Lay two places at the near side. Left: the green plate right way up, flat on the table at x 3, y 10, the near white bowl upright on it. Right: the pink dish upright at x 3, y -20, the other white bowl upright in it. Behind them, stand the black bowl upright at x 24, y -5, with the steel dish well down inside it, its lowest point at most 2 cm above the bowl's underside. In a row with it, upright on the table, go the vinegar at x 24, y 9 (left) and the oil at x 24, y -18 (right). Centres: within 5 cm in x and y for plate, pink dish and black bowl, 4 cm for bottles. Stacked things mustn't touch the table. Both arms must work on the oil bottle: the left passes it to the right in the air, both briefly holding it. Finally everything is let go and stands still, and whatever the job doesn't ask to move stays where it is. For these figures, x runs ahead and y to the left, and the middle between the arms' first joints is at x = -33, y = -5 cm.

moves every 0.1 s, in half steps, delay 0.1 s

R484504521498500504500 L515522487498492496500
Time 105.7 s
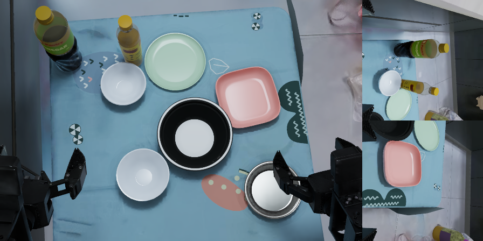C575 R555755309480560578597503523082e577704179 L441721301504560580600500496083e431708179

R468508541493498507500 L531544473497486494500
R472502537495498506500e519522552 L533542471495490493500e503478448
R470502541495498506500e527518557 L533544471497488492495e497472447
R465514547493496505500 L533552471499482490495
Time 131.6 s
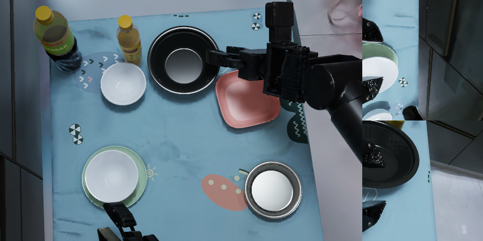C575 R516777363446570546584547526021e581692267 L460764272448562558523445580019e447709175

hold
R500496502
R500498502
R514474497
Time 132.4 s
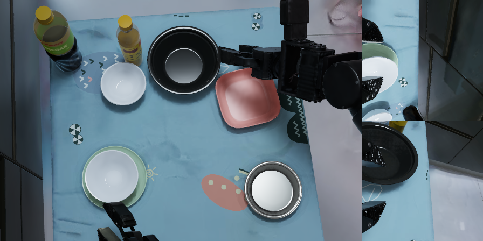C575 R521771361447571546585547526023e590691264 L460764272448562558523445580019e447709175

R538490443500496496500
R532500439500494496500
R533512431499494494500
R520506458
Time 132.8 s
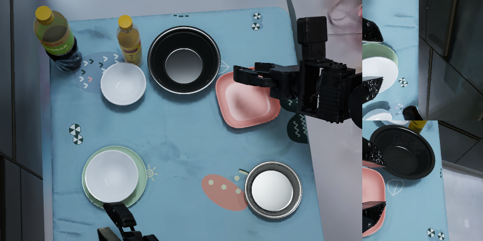C575 R529768349447572544585545528023e602691255 L460764272448562558523445580019e447709175

R520504460500498498500
R527504448500496496500
R541514434499496494500e539498448
R520508458e520502464
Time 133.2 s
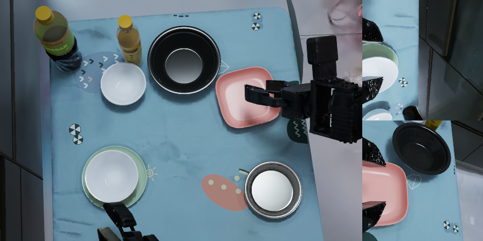C575 R536770338449575543586541531023e610689247 L460764272448562558523445580019e447709175

R520506458500498498500
R529504449502496496500
R537512433499494494500
R535512433499494494500
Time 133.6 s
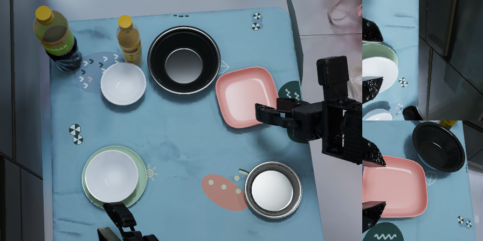C575 R540771330450575542586539532023e615688240 L460764272448562558523445580019e447709175

R535508435501496494500
R530508443
R528510442498496496500
R532508439501494494500
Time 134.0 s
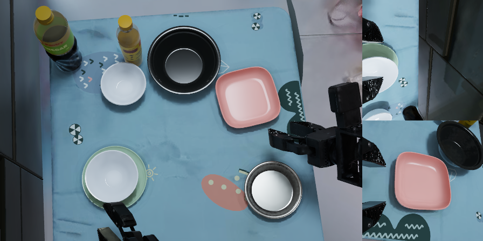C575 R548773316452578540587536535023e623682232 L460764272448562558523445580019e447709175

R524506456
R521508454498496498500e517482474
R525506452500496498500e519478472
R522506464
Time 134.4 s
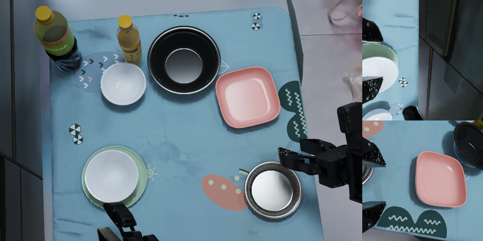C575 R553774307453579539586533538023e628677227 L460764272448562558523445580019e447709175

R515504467498498496500
R515502471
R517504472
R515504475500498498500
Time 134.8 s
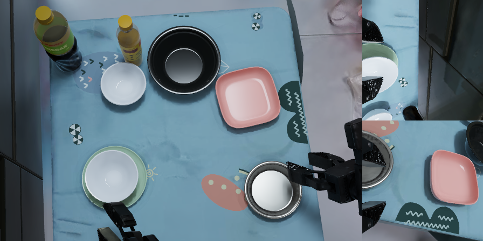C575 R557775300454580538587531539023e631673224 L460764272448562558523445580019e447709175

R512502479
R510502483
R508504485
R505502492
